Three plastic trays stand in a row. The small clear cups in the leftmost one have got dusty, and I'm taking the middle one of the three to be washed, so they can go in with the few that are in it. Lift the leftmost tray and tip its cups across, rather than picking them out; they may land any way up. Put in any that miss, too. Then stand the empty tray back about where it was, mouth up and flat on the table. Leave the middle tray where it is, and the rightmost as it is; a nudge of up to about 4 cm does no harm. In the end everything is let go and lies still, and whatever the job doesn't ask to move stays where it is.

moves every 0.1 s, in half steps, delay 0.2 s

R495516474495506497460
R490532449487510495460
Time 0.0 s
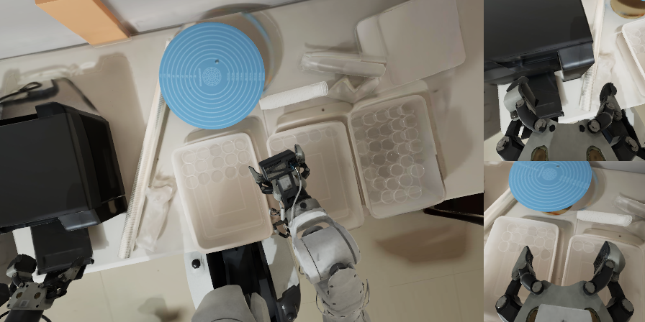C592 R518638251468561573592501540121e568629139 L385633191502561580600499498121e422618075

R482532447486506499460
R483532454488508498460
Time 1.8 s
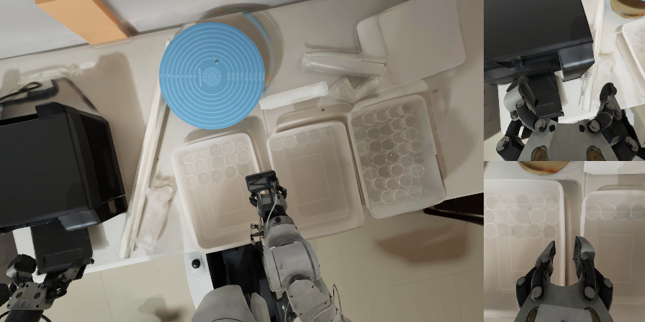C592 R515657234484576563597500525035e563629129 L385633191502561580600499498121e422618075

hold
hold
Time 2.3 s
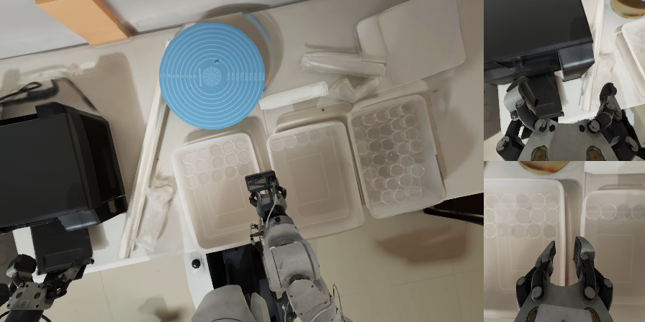C592 R515657234484576563597500525035e563629129 L385633191502561580600499498121e422618075

R498526498498500502500
R497546495497502504500
R498550491
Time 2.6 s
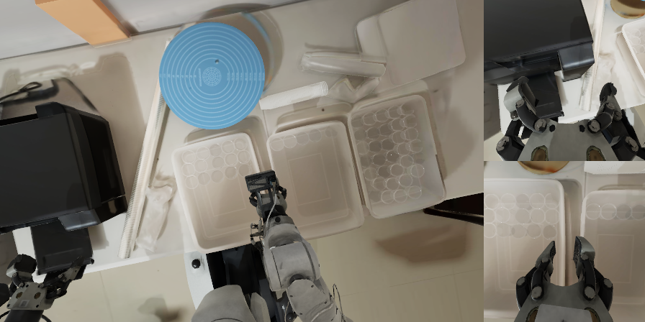C592 R515658234483576563597500525035e563629129 L385633191502561580600499498121e422618075

R495542493
R491534494
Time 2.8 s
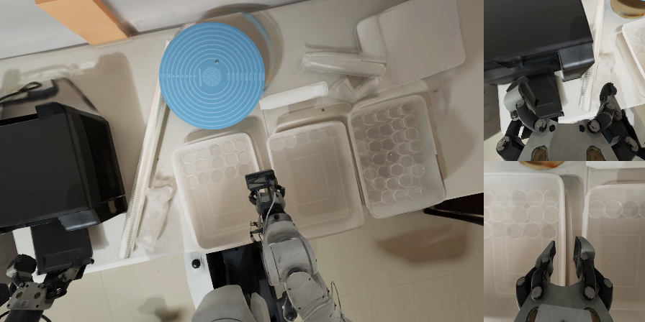C592 R515662234483576563597501525035e564629128 L385633191502561580600499498121e422618075

R491528494
R491522494
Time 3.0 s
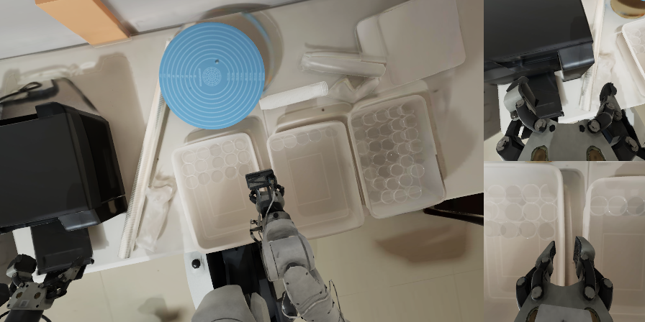C592 R515666234484576563597500525035e564629127 L385633191502561580600499498121e422618075

R491518496
R491516496
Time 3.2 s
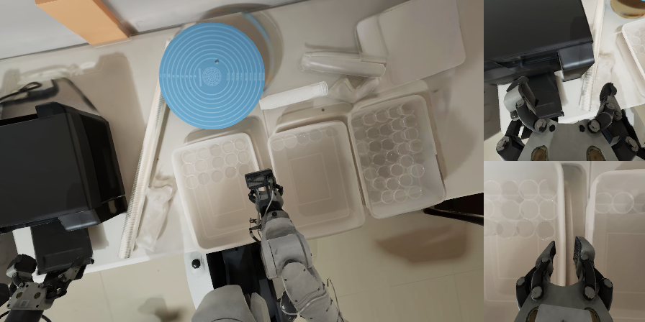C592 R515668233484576563597500525035e564629127 L385633191502561580600499498121e422618075

R491514496
R491514494
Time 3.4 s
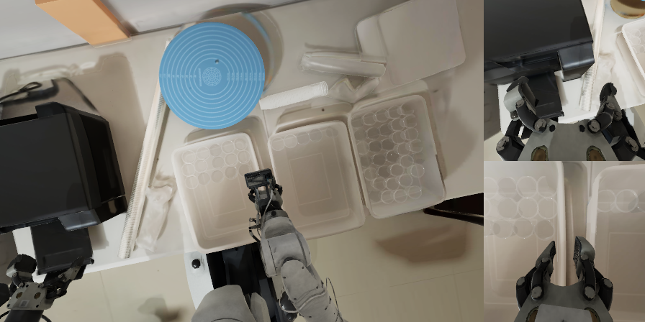C592 R515670233484576562597500525035e563629126 L385633191502561580600499498121e422618075

R489516494
R491510496
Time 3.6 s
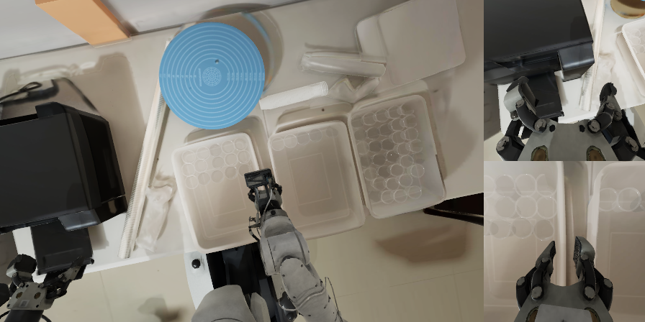C592 R515671233484576563597500524035e563629126 L385633191502561580600499498121e422618075

R491504496497500504465
R493500496497500504465
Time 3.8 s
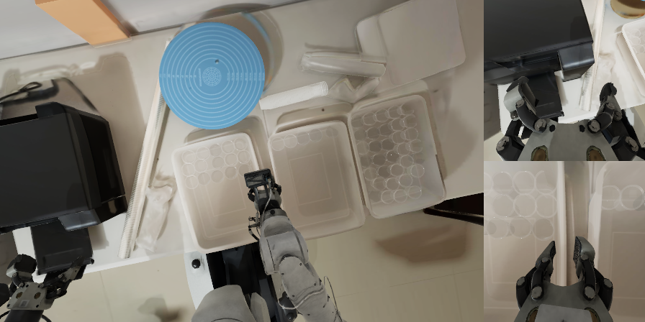C592 R514673233484576562597500525035e563629126 L385633191502561580600499498121e422618075

R494500499499500504479
R495500497500500502488
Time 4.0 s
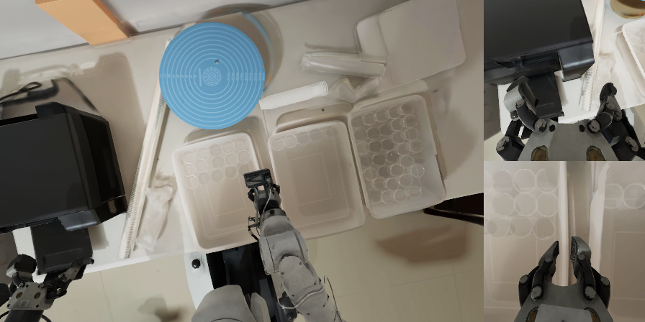C592 R514673233483577562597501525018e563629126 L385633191502561580600499498121e422618075

R495500497500500502488
R496500497498500502488
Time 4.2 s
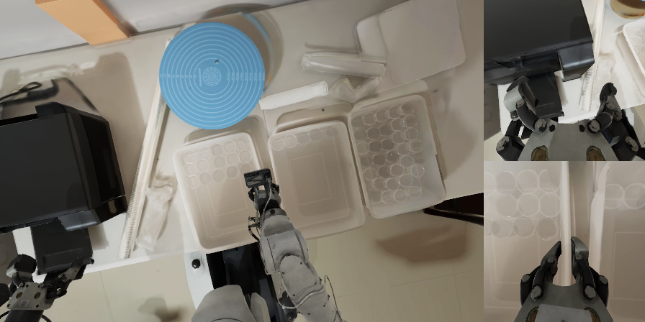C592 R514673233483577562597502525013e563629126 L385633191502561580600499498121e422618075

R496502497
hold
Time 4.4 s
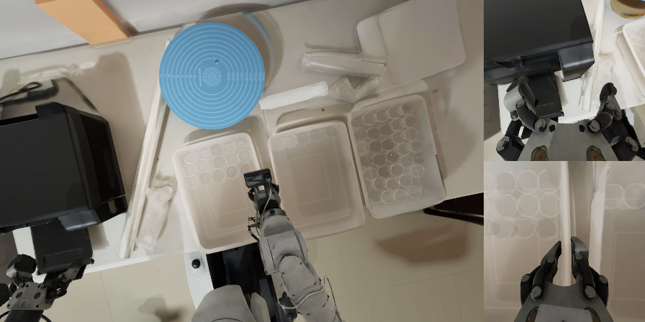C592 R514673233483577562597502524013e563629126 L385633191502561580600499498121e422618075

hold
hold
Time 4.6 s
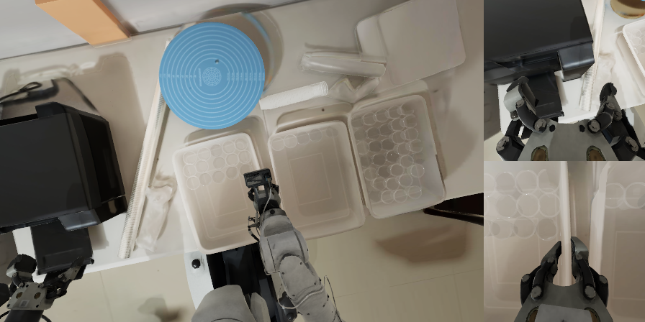C592 R514673233483577561597502524013e562629126 L385633191502561580600499498121e422618075

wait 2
R498466500499500506490
R496432499499502514490
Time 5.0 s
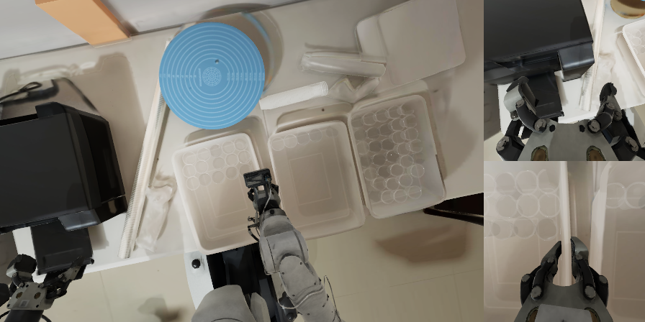C592 R513673233482577561597503525012e562629126 L385633191502561580600499498121e422618075

R499396506499502522490
R501382506499502524493
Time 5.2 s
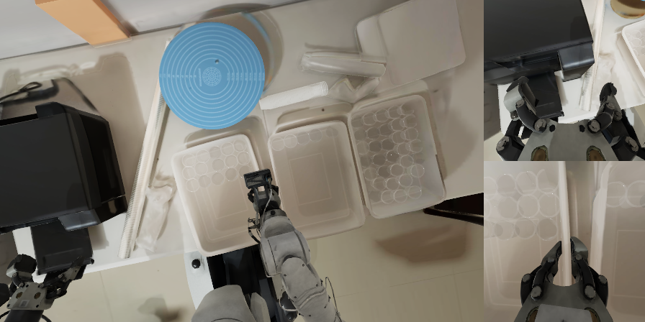C592 R513670232480578560597506525010e562629126 L385633191502561580600499498121e422618075

R518374522503504525494
R533380529503504523494
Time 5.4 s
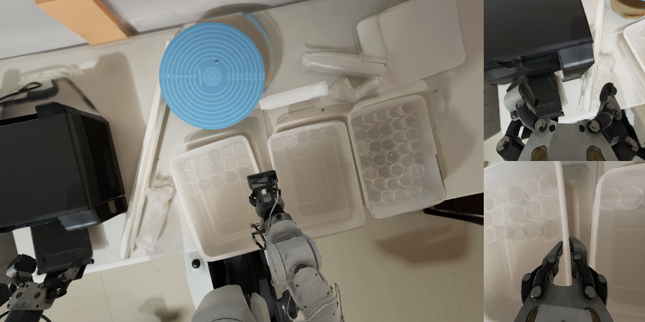C592 R512661231474578558596514524008e562629127 L385633191502561580600499498121e422618075

R555418540505502513494
R564452544509500504494e550492533
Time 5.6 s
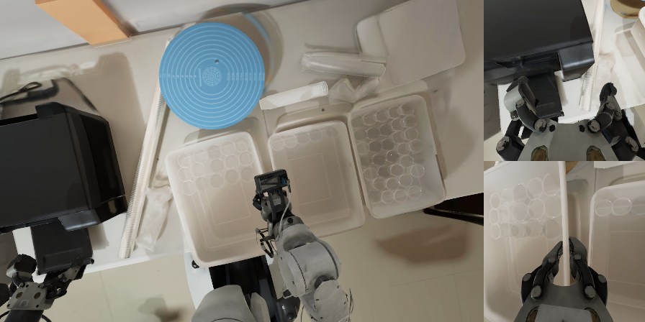C592 R514649232467576557594523523007e562630129 L385633191502561580600499498121e422618075

R575474542509502498494e566486528
R553482530507502497494
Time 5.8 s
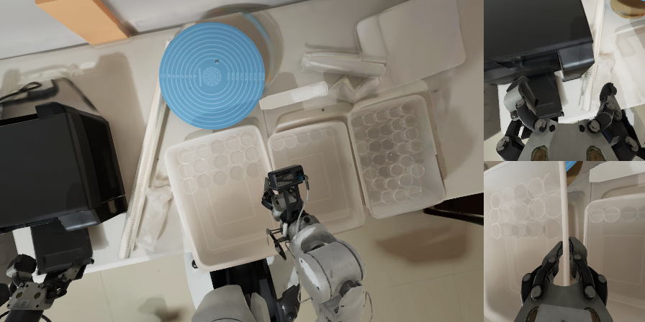C592 R518643236463573558593528524007e564630132 L385633191502561580600499498121e422618075

R551484529507500495494
R558486535509498496494
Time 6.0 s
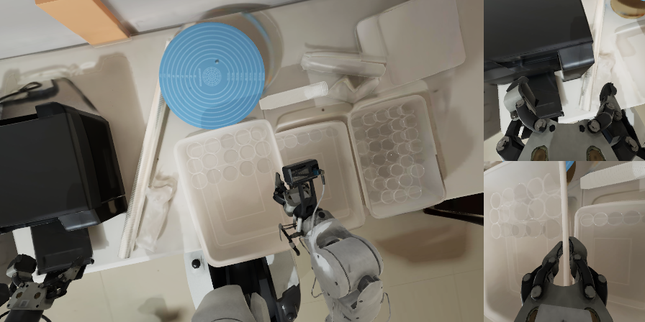C592 R525641239464572559593527524007e569629134 L385633191502561580600499498121e422618075

R574486544511500494494e558480514
R551488531509500496494e555478510
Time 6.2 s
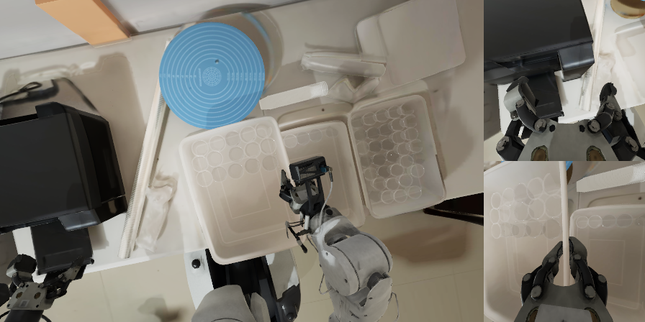C592 R527641240463572559593527525007e570628135 L385633191502561580600499498121e422618075

R553490528509500494494
R559486533511498494494
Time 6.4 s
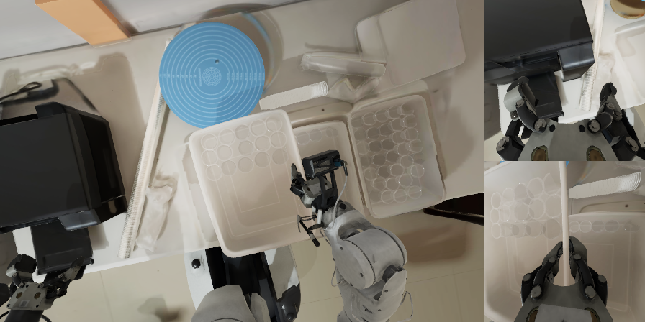C592 R535640245464570562593525526007e575626136 L385633191502561580600499498121e422618075

R573484542511500494494
R549486529509500496494e533484509
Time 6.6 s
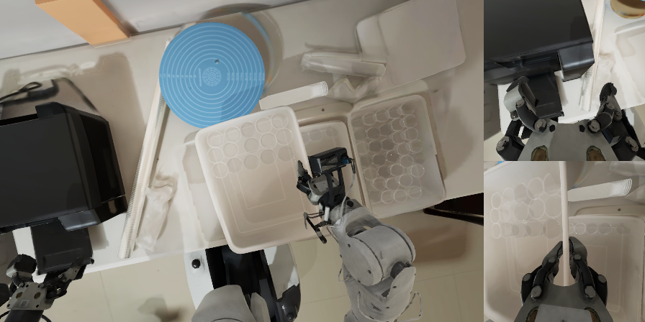C592 R539640247464568563593523528007e578625137 L385633191502561580600499498121e422618075

R549478529511500496494e535482509
R559472533511498494494
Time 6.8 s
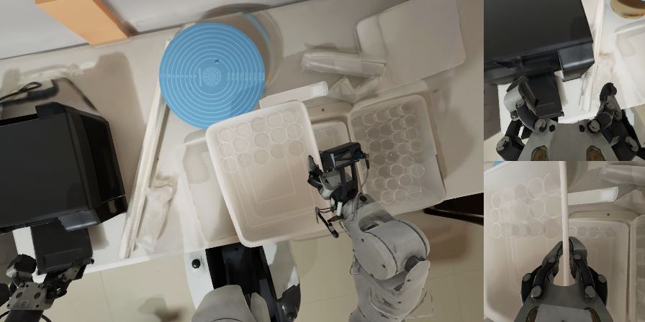C592 R545639250465567565593521529007e581624137 L385633191502561580600499498121e422618075

R571468540514500493494
R547472530509500496494
